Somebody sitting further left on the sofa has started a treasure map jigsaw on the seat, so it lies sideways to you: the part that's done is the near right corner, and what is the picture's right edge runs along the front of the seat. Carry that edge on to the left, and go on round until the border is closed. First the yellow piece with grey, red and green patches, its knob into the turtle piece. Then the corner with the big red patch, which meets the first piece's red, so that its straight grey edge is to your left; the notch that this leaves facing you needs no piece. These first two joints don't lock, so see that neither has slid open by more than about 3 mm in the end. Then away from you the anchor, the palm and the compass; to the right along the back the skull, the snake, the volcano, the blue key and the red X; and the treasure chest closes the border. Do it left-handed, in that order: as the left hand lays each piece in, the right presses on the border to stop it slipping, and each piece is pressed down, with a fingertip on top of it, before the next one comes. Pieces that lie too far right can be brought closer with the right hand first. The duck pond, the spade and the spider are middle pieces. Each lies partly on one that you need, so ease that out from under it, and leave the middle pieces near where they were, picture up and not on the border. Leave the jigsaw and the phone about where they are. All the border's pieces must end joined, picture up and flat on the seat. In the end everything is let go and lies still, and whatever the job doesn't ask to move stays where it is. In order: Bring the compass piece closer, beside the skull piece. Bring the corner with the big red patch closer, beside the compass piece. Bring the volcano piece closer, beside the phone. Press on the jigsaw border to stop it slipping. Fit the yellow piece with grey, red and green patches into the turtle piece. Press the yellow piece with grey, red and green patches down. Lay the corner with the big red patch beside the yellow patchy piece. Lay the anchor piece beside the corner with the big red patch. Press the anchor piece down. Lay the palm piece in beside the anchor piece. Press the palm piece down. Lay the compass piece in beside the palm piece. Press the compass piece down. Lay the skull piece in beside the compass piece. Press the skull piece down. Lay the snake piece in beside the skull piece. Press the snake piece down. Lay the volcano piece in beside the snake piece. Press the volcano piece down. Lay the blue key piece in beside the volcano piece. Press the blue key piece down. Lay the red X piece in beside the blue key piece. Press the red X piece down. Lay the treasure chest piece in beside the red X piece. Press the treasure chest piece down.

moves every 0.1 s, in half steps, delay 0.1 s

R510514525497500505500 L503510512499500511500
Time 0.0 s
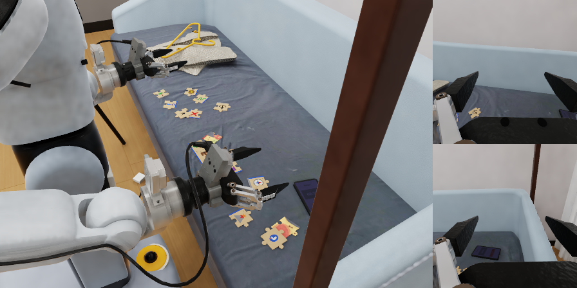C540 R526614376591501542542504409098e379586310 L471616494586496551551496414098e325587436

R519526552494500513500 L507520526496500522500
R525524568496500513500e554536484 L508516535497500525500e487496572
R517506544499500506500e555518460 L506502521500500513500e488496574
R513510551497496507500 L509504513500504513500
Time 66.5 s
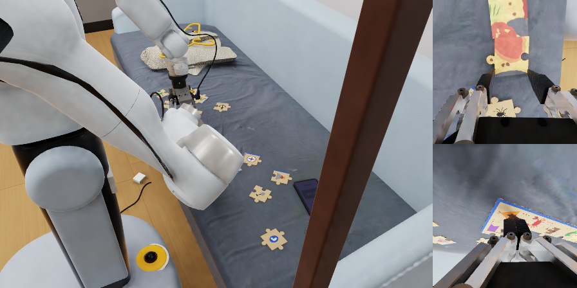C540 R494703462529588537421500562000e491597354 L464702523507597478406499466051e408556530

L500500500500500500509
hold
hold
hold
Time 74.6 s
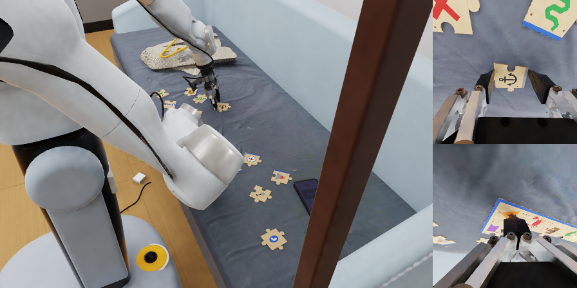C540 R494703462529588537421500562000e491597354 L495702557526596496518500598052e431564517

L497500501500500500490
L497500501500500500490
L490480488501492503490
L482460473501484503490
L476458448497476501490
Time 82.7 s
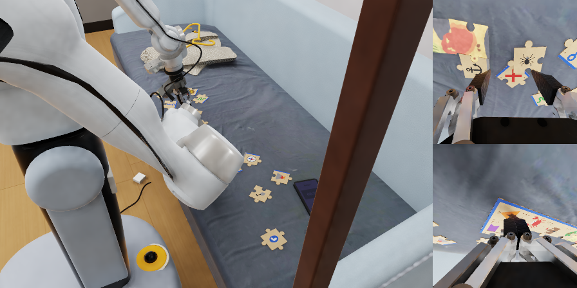C540 R494703462529588537421500562000e491597354 L465695539516598508449501586065e402547533

L451498565497494507500e470500503
L452498563497492507500
L456498563497492505500
L454500562497494505500
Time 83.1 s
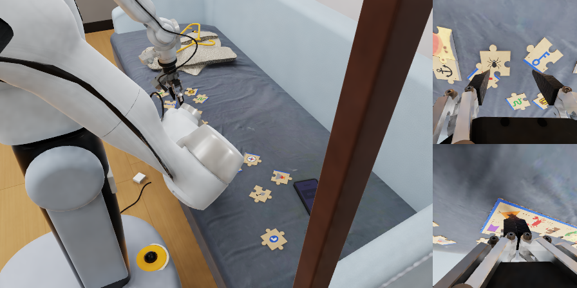C540 R494703462529588537421500562000e491597354 L456694551512599506446501584066e397546534

L448502566498494508500
L447502563498492508500
L449502564498492508500
L448504561497494507500
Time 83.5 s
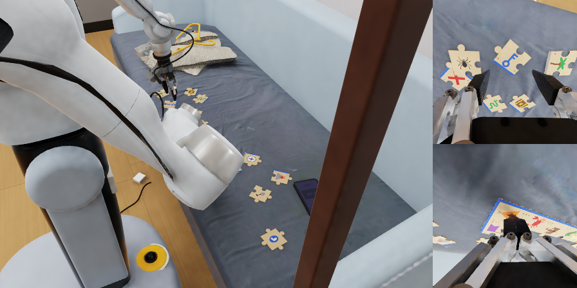C540 R494703462529588537421500562000e491597354 L447694562507600504442501581066e396547534

L454506558499494506500
L467504540500496504500
L475508528498498504500
L477514524498498504500e525512494
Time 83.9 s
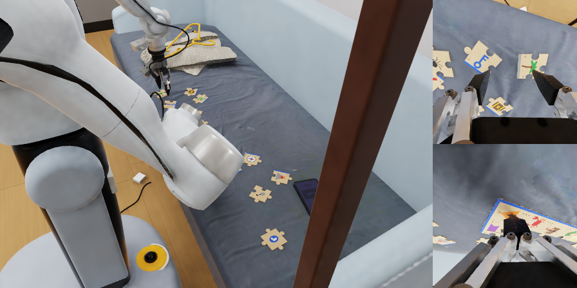C540 R494703462529588537421500562000e491597354 L439695572504600502439500579066e397548533

L476514526e528512493
L482510523500500504500
L489506519
L489506514499498502500
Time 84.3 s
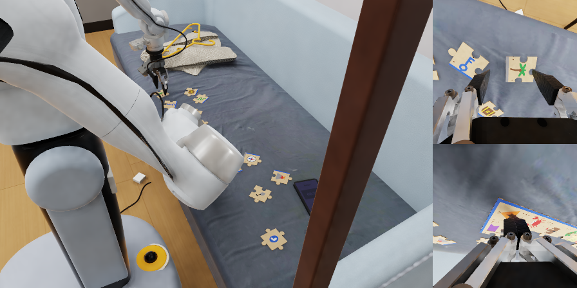C540 R494703462529588537421500562000e491597354 L436697576502600501439500579066e401551533

L485508513
L488506512
L488506510501498503500
L491506509e522506495
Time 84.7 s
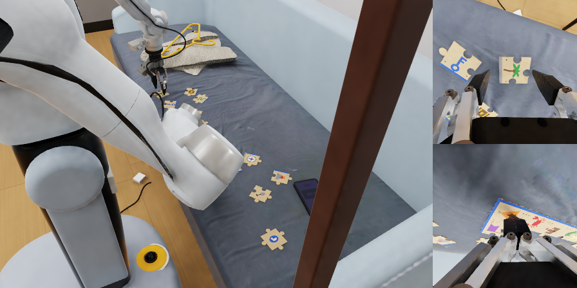C540 R494703462529588537421500562000e491597354 L434699578501600501438500578066e402553532

L496504505e520504496
L497500505
L500498504
hold
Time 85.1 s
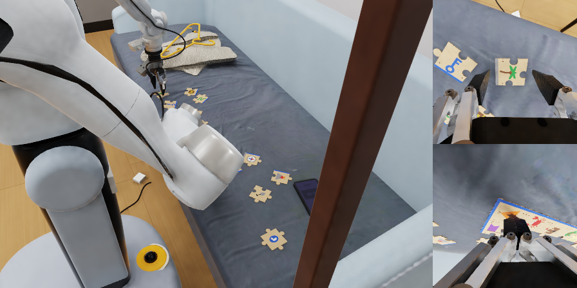C540 R494703462529588537421500562000e491597354 L433699579500600501437499578066e404553531

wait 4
L502506501
L502512501
L499516497
L499516497497500501500
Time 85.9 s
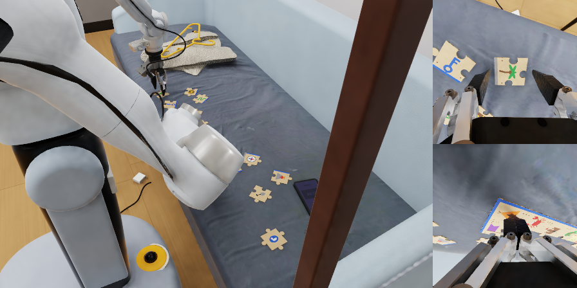C540 R494703462529588537421500562000e491597354 L433701579500600501437499578066e405554531

L499510497
L499506502
L497502501
hold
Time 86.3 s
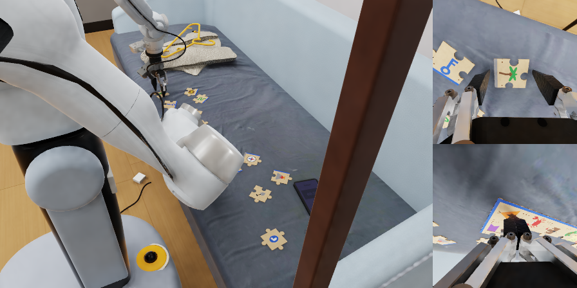C540 R494703462529588537421500562000e491597354 L433702579500600500437500578066e407557530

hold
hold
hold
L499500497500500500475
L499500497500500500475
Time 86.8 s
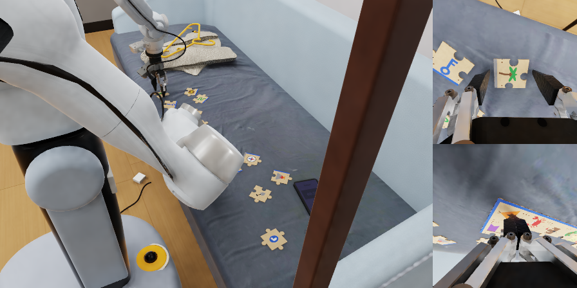C540 R494703462529588537421500562000e491597354 L433702579500600500437500578062e407557530

L500500500500500500482
L503500499500500500489
L502500501500500500489
L502500501500500500489
L514482489500492500490
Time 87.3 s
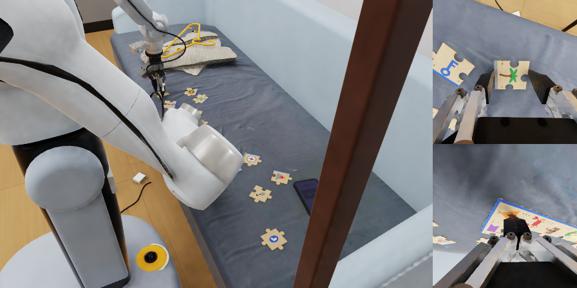C540 R494703462529588537421500562000e491597354 L433702579500600500437499578053e406556530

L526462479500484500490
L526468484499442497490
L512488493499402497490
L495500496500390500490
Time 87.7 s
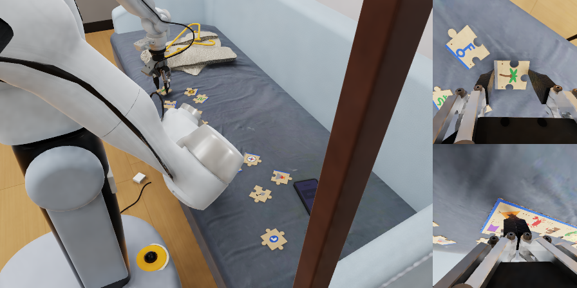C540 R494703462529588537421500562000e491597354 L437697577500600501417500555053e403552532

L494502499500390500490
L496500498498392499490
L496500500499392502490
L495500502499390502490
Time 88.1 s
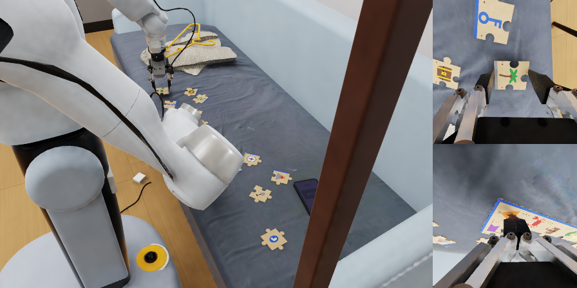C540 R494703462529588537421500562000e491597354 L437698576500600500403500477053e398555532

L497500501500390500490
L515492483500422500490
L541484462498456499490e481498502
L543486463498480499490e488500501
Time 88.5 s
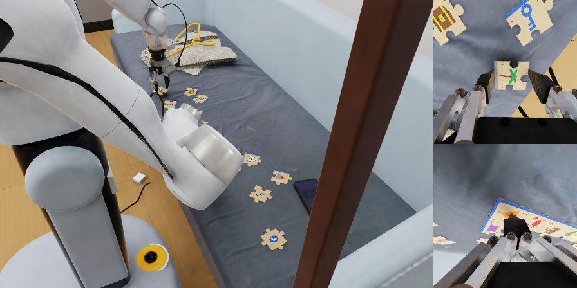C540 R494703462529588537421500562000e491597354 L438697574499600501438500422053e395556532

L545490462499478497490
L543494461500468500490
L538496467498480499490
L543498466498480499490
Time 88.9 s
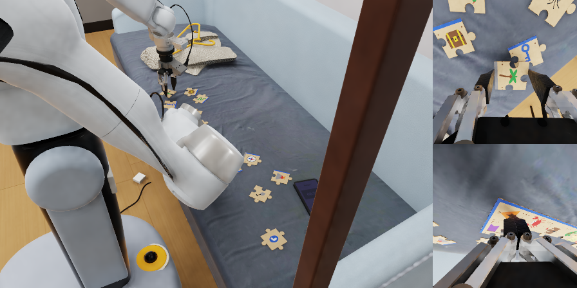C540 R494703462529588537421500562000e491597354 L447695567499600500453499412052e394556532

L550498462500470500490
L544500464499480497490
L543502461498480499490
L543502463502470501490
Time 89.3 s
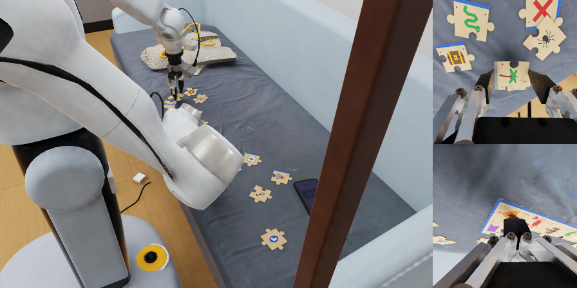C540 R494703462529588537421500562000e491597354 L455694561500600499469499405052e396558531

L542500465500480500490
L542502460498480499490
L547500463500468500490
L539502466498480499490e552472503
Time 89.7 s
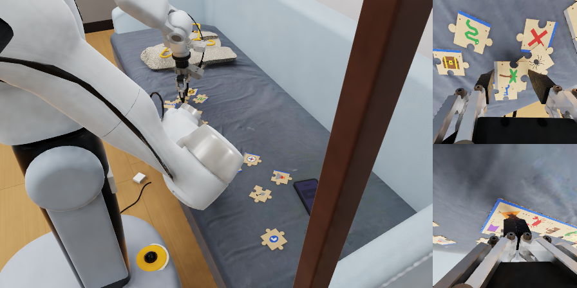C540 R494703462529588537421500562000e491597354 L464694554500600499489499401052e400560530

L537498474503482504490
L543500470504470502490
L536498475502482501490
L535500473502482501490
